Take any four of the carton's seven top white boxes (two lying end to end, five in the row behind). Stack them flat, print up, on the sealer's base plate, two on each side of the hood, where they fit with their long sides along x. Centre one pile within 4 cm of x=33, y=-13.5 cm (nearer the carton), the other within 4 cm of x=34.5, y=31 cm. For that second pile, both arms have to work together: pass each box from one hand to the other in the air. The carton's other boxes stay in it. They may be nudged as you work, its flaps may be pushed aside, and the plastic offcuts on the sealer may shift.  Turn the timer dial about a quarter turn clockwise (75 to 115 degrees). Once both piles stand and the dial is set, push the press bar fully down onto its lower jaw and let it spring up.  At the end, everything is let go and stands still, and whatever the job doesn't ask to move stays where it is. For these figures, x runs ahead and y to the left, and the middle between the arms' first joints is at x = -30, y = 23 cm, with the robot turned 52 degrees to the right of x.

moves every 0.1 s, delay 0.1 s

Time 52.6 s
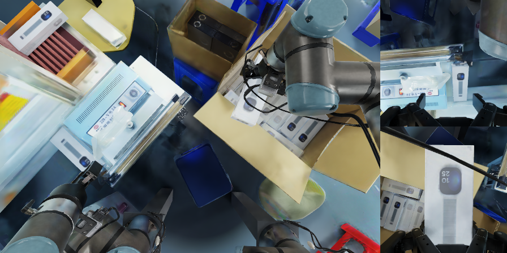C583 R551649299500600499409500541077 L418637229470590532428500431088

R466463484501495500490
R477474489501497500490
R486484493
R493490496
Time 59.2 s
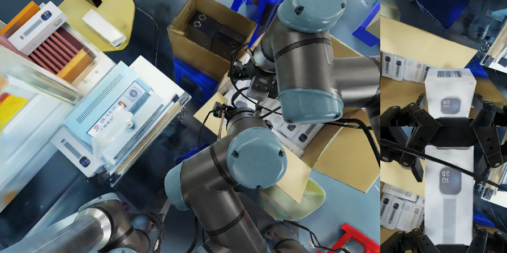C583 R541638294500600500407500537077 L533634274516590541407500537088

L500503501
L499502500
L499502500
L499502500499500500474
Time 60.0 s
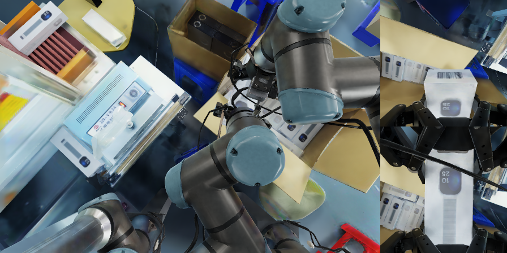C583 R541638294500600500407500537077 L533635275516590541407500537077

L500500500500500500485
L500500500500500500485
hold
R500500500500500500514
R500499500500500500511
R500499500500500500511
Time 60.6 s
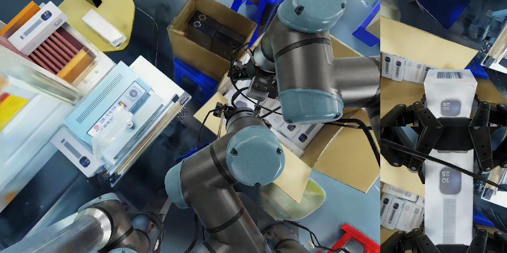C583 R541638294500600500407500537077 L533635275516590541407500537077

R500499500500500500511
R501481500500500500510
R502462500
R516449499500502500500
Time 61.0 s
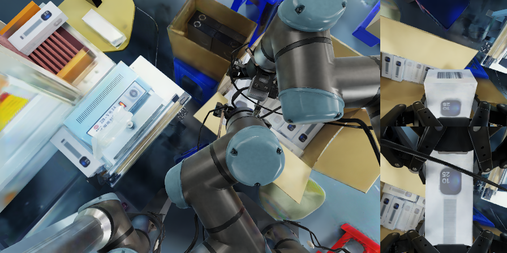C583 R541636294500600500407500536088 L533635275516590541407500537077

R530442497500504500500
R547441495500507500500
R559442494500509500500
R568443493500511500500
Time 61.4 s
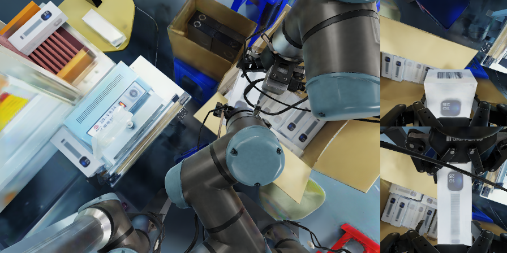C583 R547624293500600500408500539088 L533635275516590541407500537077

R572444493500511500500
R556457494500509500500
R539471496500506500500
R523483497500504500500
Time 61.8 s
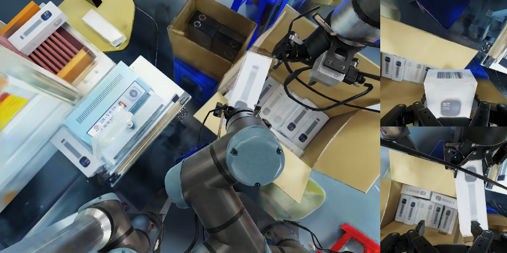C583 R562611292500600500412500547088 L533635275516590541407500537077

R512492499
R506496499
R503498500
hold
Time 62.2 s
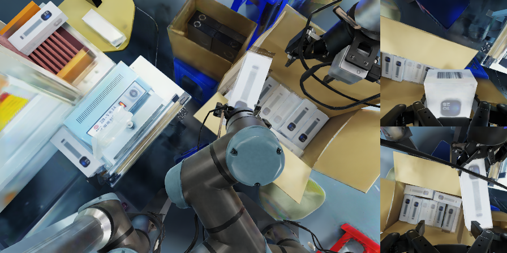C583 R566608291500600500413500549088 L533635275516590541407500537077

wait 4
L492500503500499500490
L470502509500494500490
L435505517500487500490
L394509523500479500490
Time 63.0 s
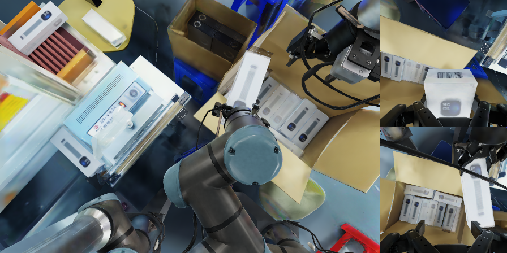C583 R567608291500600500413500549088 L531636275516590541406500535077

L353513524500470500490
L375511518500475500490
L350515508500469500490
L388512502500477500490
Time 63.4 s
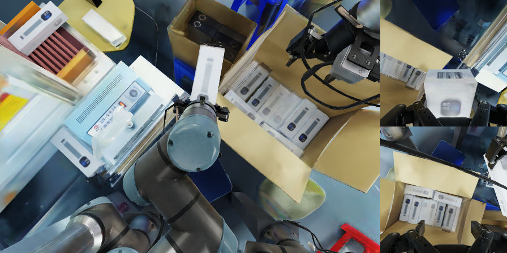C583 R567608291500600500413500549088 L502638281507590543401500516077

L359518490500470500490
L392515489500477500490
L361521474500470500490
L394517477500477500490
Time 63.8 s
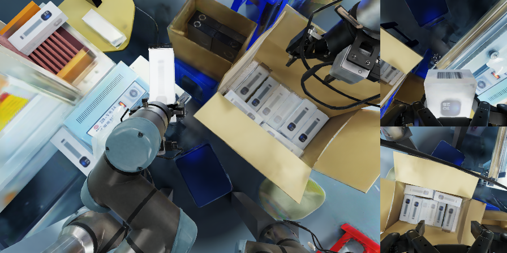C583 R567608291500600500413500549088 L469642280496590544400500491077

L367524458500469500490
L399519465500476500490
L377526445500469500490
L407521455500476500490
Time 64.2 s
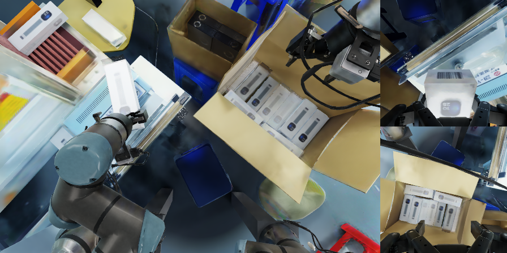C583 R567608291500600500413500549088 L443646273488590542404500472077

L392528436500471500490
L387533419500467500490
L409528432500473500490
L411531422500471500490
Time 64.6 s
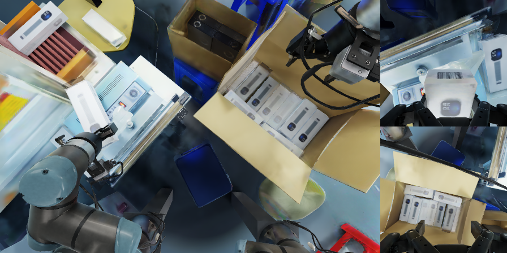C583 R567608291500600500413500549088 L417653259478590538413500450077

L421531421500472500490
L431529423500474500490
L447524436500479500490
L465517456500486500490
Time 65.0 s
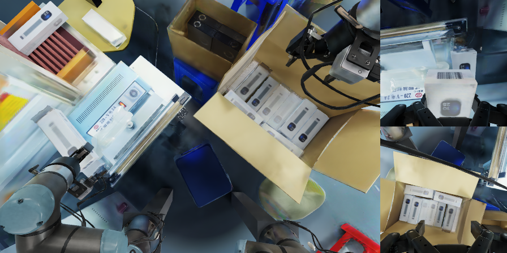C583 R567608291500600500413500549088 L397660241470590532427500431077

L480510473500492500490
L490506486500496500490
L495503493
L498501497
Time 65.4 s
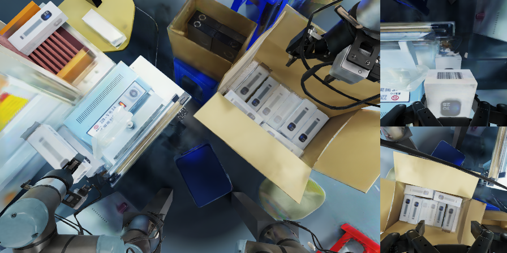C583 R567608291500600500413500549088 L391663233467590529434500425077

hold
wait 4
L500504502
L499515505
L497531508
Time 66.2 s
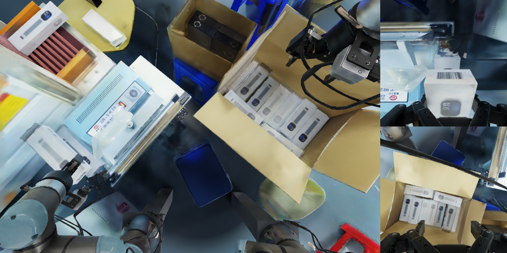C583 R567608291500600500413500549088 L390663233467590529434500425077

L495545509
L493554507
L493554503
L494545500
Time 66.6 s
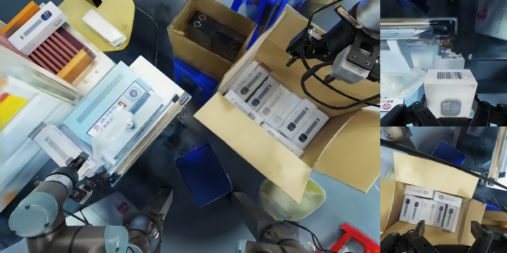C583 R567608291500600500413500549088 L389672235467590529434500425077

L496531498
L498518498
L499510499
L500505499
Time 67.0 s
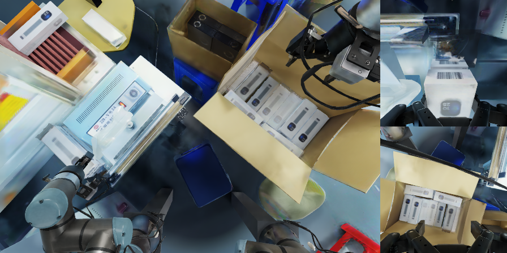C583 R567608291500600500413500549088 L388681235467590529434500425077

L500502500
hold
hold
L500502500
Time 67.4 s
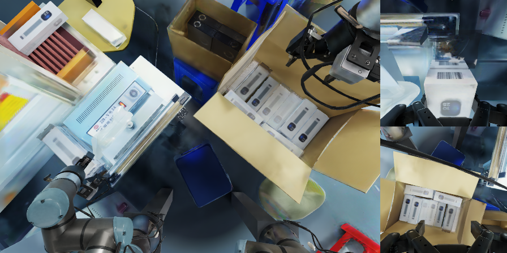C583 R567608291500600500413500549088 L388682234467590529434500425077

L500503500
L500504500
L500504500
L500503500500500500514
L500502500500500500511
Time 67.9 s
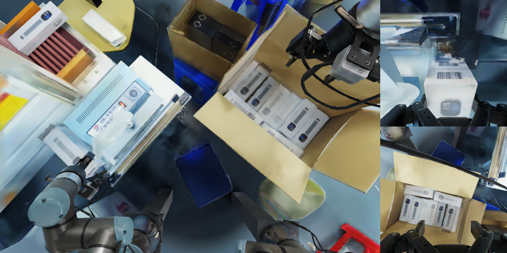C583 R567608291500600500413500549088 L388683235467590529434500425077

L500501500500500500511
L500500500500500500511
L501480500500500500510
L501460499
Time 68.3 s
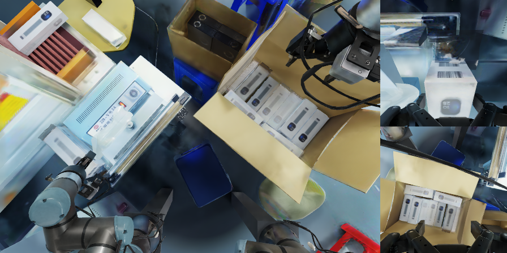C583 R567608291500600500413500549088 L388683235467590529434500425088

L514442498
L525431495500502500500
L540426492500503500500
L550425489500504500500
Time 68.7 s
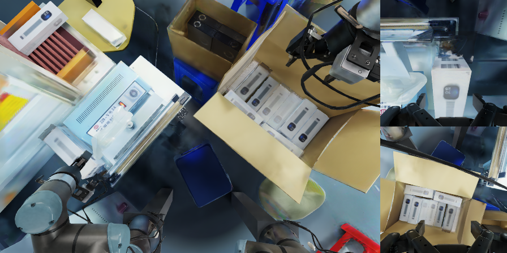C583 R567608291500600500413500549088 L392669234467590529434500425088

L541442490500504500500
L545442489500504500500
L547441488500505501500
L553435488500505501500
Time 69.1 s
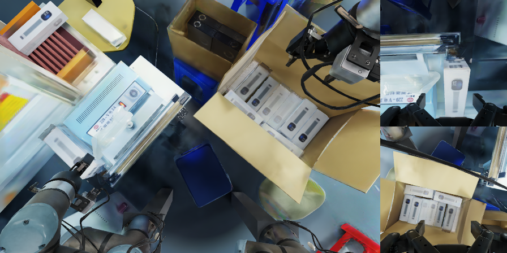C583 R567608291500600500413500549088 L403654232469590530431500428088

L558430487500505501500
L545445489500504500500
L530462491
L516478494
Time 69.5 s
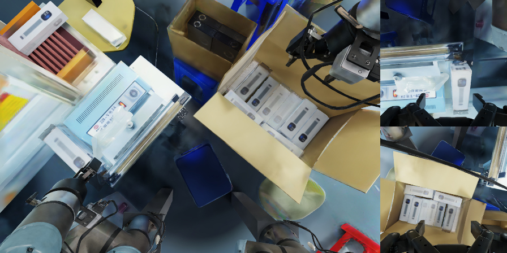C583 R567608291500600500413500549088 L415641230469590531429500430088

L507488497
L503494498
L501497499
hold
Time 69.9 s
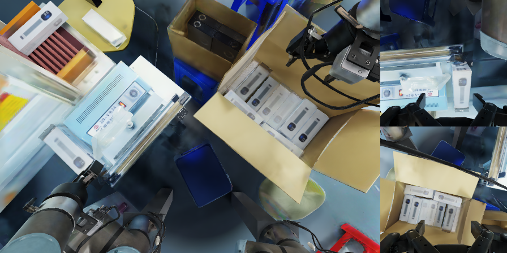C583 R567608291500600500413500549088 L418637229470590531428500431088

hold
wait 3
R500504504
R502516516501501501500
R505534533501502502500
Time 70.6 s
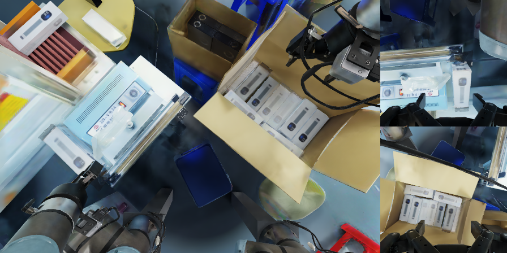C583 R567608291500600500413500549088 L418637229470590531428500431088

R509558552502503503500
R513584569502505504500
R516609582503506505500
R513591566503505504500
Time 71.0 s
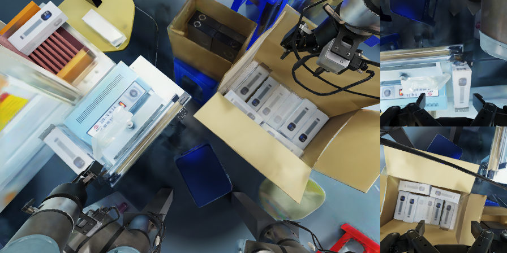C583 R569620303498600502414498551088 L418637229470590531428500431088

R515608570503506504500
R517626570503507505500
R514604555503505504500
R515624556503506505500
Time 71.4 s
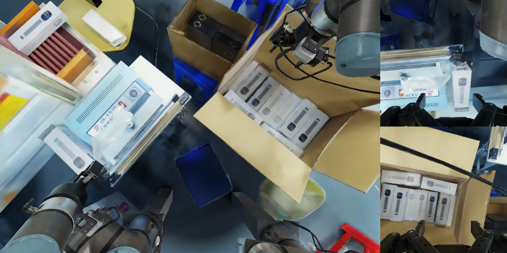C583 R572646320495600505417493555088 L418637229470590531428500431088

R511593538502505504500
R513615539503506504500
R514634537503507505500
R511612528503505504500
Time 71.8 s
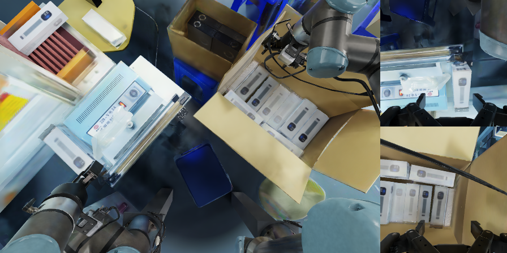C583 R576675333491599508420488559088 L418637229470590531428500431088

R511627524503506505500
R510634516503506505500
R508607510502505504500
R507612504502505504500
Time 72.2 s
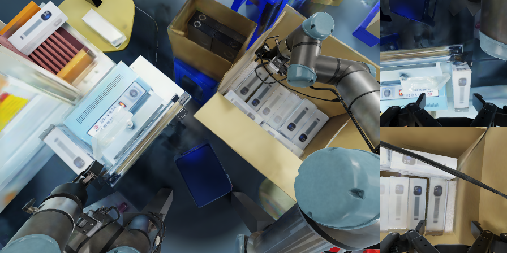C583 R578702339488599511423484562088 L418637229470590531428500431088

R506609498503505504500
R504607494503505504500
R503596491502505504500
R502574491502504503500
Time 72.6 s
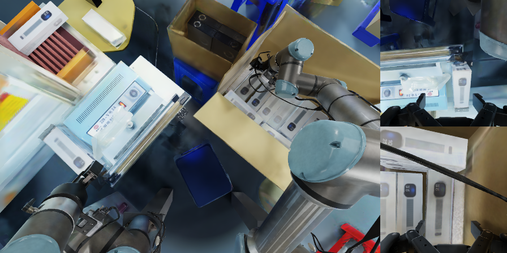C583 R580728340485598514426480565088 L418637229470590531428500431088

R501549492501503502500
R500529495
R500516496
R500508497
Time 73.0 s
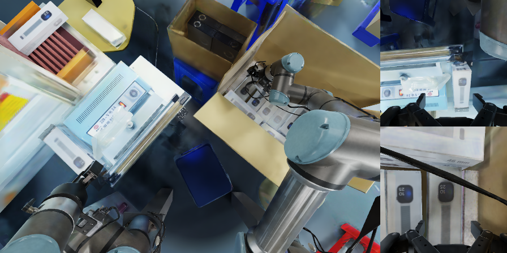C583 R580741338484597516429478566088 L418637229470590531428500431088

R500505498
R500503498
R500502499
hold
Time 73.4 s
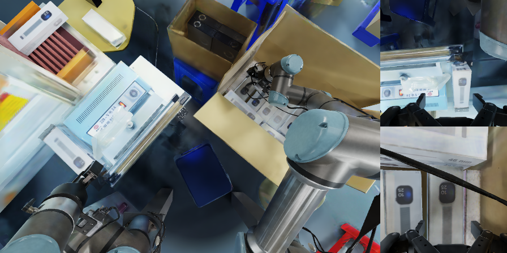C583 R580743338484597516429477567088 L418637229470590531428500431088

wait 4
R500503500
R500505500
R500507500
R500506501
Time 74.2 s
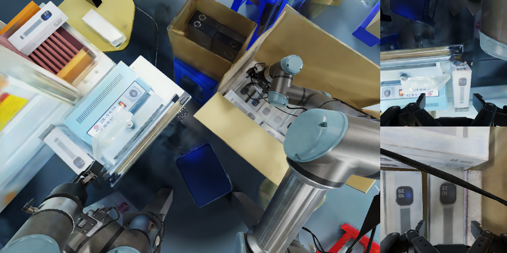C583 R580744337484597515429478567088 L418637229470590531428500431088

R501507501
R501507501
R501507501
R501507501500499500500
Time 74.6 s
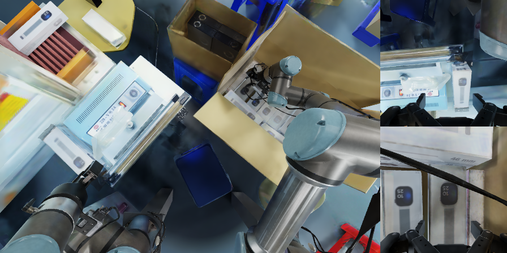C583 R580745337484597515429478567088 L418637229470590531428500431088

R500506501
R500505502
R500505502
R499504502
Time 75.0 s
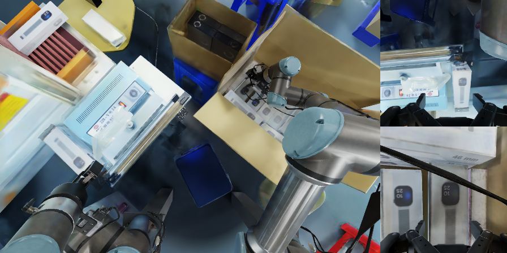C583 R580747337483597515429478567088 L418637229470590531428500431088

R499504502
R499504502
R499504502
R498504502
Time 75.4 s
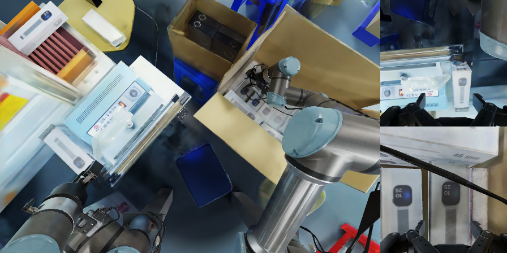C583 R580748338483598515429478566088 L418637229470590531428500431088

R498504502
R498503502
R498503501
R499503501
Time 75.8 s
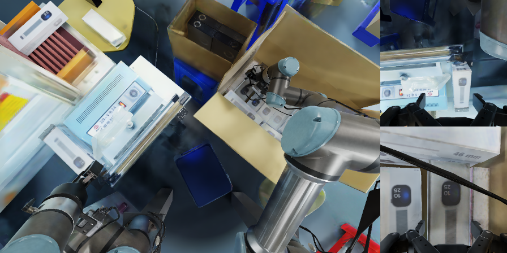C583 R580749338483598515429478566088 L418637229470590531428500431088

R499503501
R499503501
R499502501
hold
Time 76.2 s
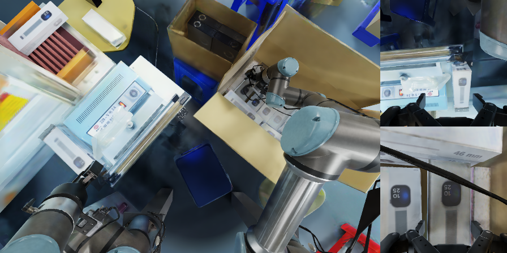C583 R580750338483597515429478566088 L418637229470590531428500431088

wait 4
R500501500
R500502500
R501502499
R502502498
R502502497
R503502496
R503502496
R503501496
R504501495
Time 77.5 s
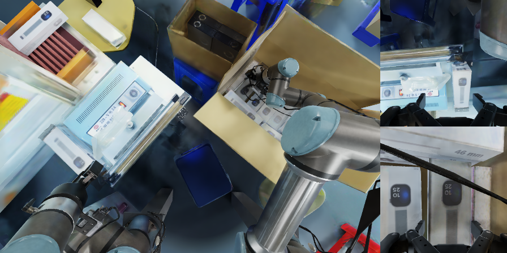C583 R581750338483597516429477566088 L418637229470590531428500431088

R504501495
R504501495
R504501495
R504501495
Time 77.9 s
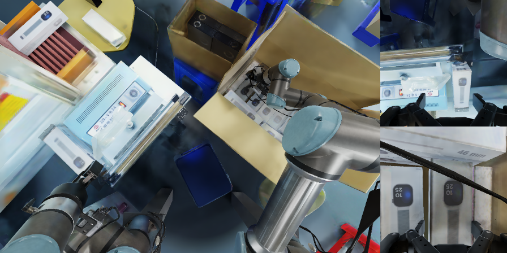C583 R581750337483597515429477566088 L418637229470590531428500431088

R503501496
R503501496
R503501496
R503501496
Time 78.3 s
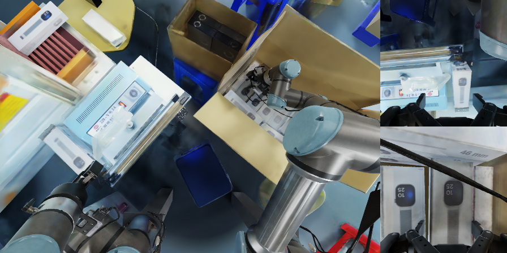C583 R582750336483597515429477566088 L418637229470590531428500431088

R502501497
R501501497
R501500498
hold
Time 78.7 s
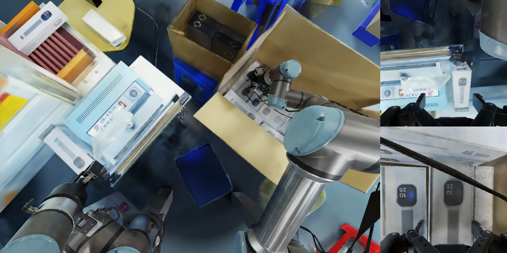C583 R583750336483597515429477566088 L418637229470590531428500431088

hold
R500498499
R500495499
R499496500
R498496501
R498498502
R498500503
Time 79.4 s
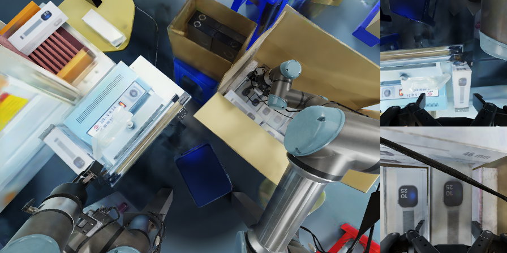C583 R583750335483597515429478566088 L418637229470590531428500431088

R500501501
R502502499
R505503497
R506504495
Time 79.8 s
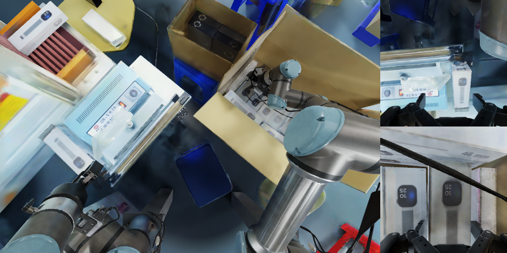C583 R582750336483597515429478566088 L418637229470590531428500431088

R506504495
R504504494496500495500
R502503493492500490500
R499503493490500489500
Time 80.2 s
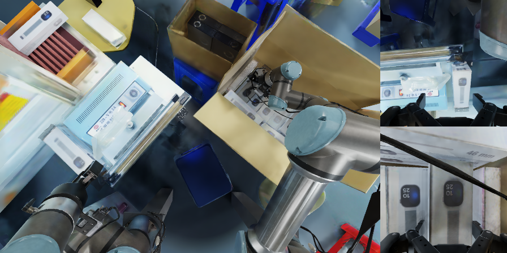C583 R584751334484598514428479567088 L418637229470590531428500431088

R496501494491500490500
R495501495493500492500
R495500496494500493500
R495500497495500495500
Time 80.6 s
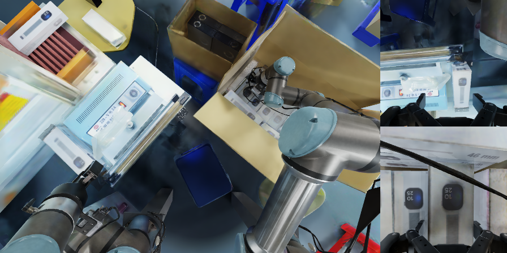C583 R583752333493600507427490568088 L418637229470590531428500431088

R495500498496500495500
R496500498497499496500
R496500498498499497500
R496501498
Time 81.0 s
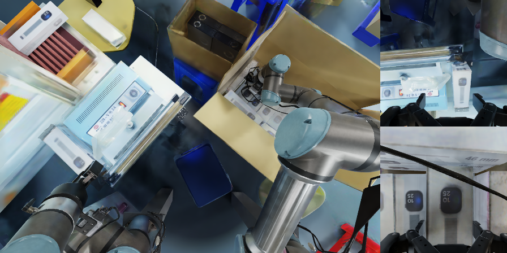C583 R582752332497600503427496568088 L418637229470590531428500431088

R497501498499500498500
R497501498
R497502498
R497502498499500499500
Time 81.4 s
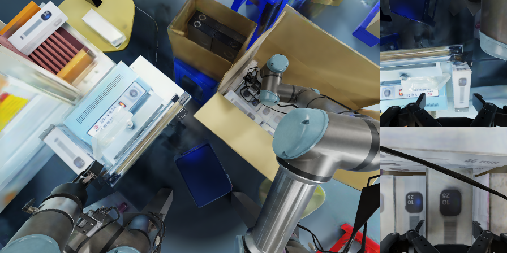C583 R582752331498600502427497568088 L418637229470590531428500431088

R497502497
R496502497498500499500
R496502497
R497502497
